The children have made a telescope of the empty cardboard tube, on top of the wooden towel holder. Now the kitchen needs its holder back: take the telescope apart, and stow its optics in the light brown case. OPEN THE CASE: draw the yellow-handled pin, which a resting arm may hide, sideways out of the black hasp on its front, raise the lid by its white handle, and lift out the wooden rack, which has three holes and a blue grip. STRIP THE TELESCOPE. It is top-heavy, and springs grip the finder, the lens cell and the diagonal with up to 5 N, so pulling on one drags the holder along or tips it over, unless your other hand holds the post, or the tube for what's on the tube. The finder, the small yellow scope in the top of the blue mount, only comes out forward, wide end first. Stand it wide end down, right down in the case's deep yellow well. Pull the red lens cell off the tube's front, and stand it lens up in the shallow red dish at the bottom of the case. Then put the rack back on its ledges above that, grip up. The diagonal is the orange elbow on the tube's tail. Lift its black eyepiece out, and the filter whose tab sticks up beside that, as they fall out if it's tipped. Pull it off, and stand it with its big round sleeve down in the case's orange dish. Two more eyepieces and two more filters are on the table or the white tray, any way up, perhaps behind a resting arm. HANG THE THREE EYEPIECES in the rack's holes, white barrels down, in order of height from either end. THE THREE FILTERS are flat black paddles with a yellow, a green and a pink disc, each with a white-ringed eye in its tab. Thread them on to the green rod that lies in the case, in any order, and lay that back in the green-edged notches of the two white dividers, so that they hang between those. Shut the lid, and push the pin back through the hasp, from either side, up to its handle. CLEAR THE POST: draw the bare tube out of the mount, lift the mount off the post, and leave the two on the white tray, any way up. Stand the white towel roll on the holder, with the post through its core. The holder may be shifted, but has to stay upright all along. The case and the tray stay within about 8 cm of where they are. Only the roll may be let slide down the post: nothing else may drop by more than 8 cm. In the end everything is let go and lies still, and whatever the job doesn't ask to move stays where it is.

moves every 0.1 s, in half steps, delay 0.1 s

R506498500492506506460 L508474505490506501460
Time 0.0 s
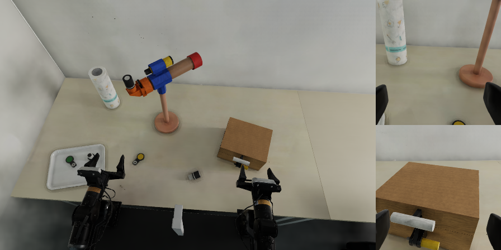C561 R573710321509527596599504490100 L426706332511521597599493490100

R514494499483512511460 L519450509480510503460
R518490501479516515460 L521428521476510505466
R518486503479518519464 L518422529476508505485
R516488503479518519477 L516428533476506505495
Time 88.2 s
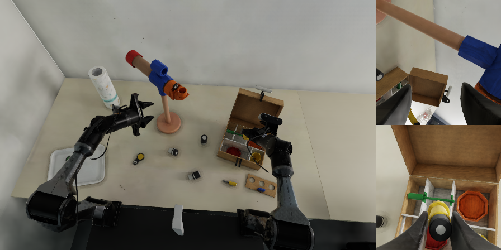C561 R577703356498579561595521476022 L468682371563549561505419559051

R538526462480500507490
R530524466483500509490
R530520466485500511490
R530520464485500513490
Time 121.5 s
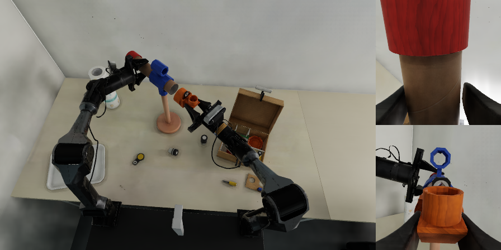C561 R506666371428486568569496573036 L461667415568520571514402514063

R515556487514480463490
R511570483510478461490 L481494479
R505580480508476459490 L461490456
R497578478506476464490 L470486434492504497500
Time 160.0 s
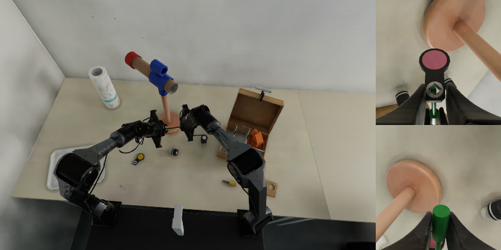C561 R498724376471592527516532407014 L479722372544578544484458589020

R522504507 L474512496496498504490
R522504507 L474514496496498504490
R520504507 L474514496496498504490
R518502507 L474514496496498504490
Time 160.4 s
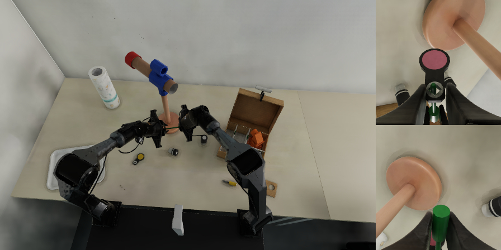C561 R498724376470592527516533407014 L479722372544578544484458589020

R514502505 L478512495496498502490
R508502503 L484510495
L490510495
L498508494
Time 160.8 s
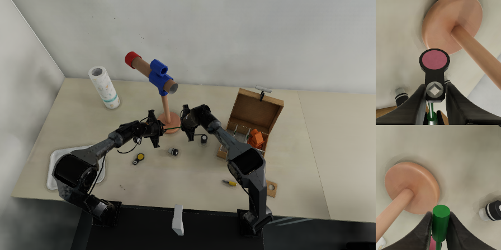C561 R500725376471592526516531406014 L476723372543578545484458589020

L500506494
L502504496
L502502498
L502502498
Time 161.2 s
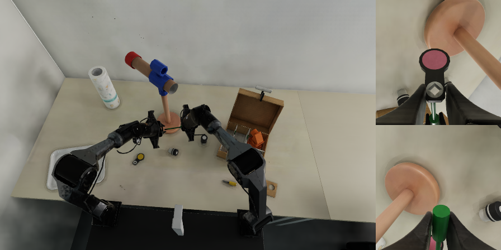C561 R500725376472592526516531406014 L476723372543579544484459590020

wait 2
L504500500
L510502499
L508500500
L506500502
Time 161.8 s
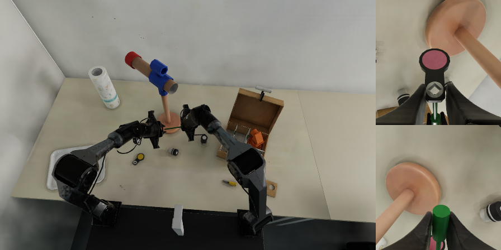C561 R500725376471592526516532407014 L476723371543579544484459590020

L504500504
L504500504
L504500504
L504500504
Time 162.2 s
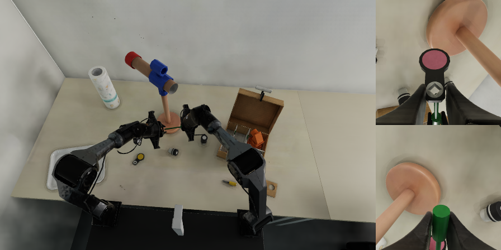C561 R500725376471592526516532407014 L477723371543579543483460590020

L504500504
L502500504
L500500504
hold
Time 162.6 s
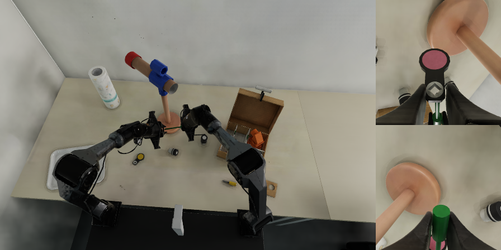C561 R500725376471592526516532407014 L477724371543579543484460590020

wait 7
L502498500
L504498500
L508498500
L508500500
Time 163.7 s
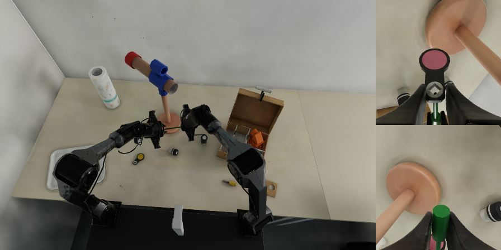C561 R500725376471592526516532407014 L477723371543579544484459590020

L508500502
L510500501
L510500501
L512500501
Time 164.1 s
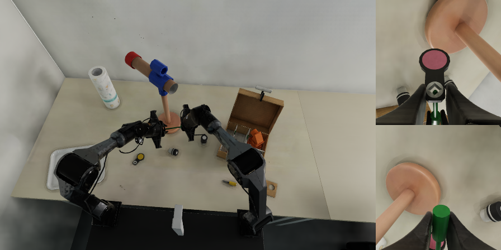C561 R500725376471592526516532407014 L479723372543579544484459590020

L508500500
L504500500
hold
hold
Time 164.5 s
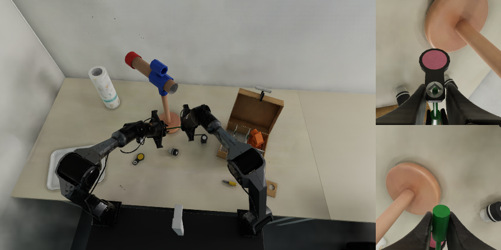C561 R500725376471592526516532407014 L480723372543579544484459590020

L524500505
L547500509
L559500510
L557500511
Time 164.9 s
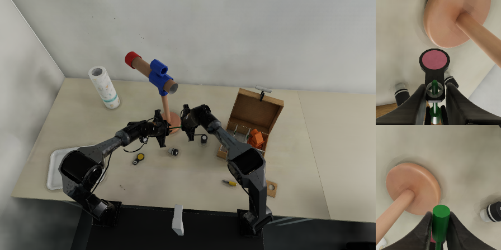C561 R500725376472592526516532406014 L484723373543579544484459590020

L535500508
L516500503
L502500502500498500515
L500500500500498500515
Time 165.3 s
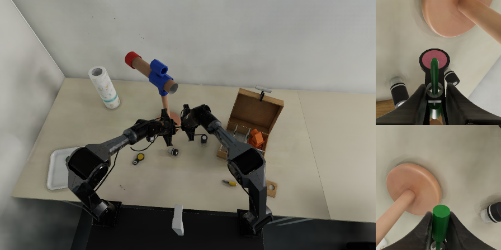C561 R500725376472592527516532406014 L490723374543579544484459590021

L500500500500500500511
hold
hold
hold
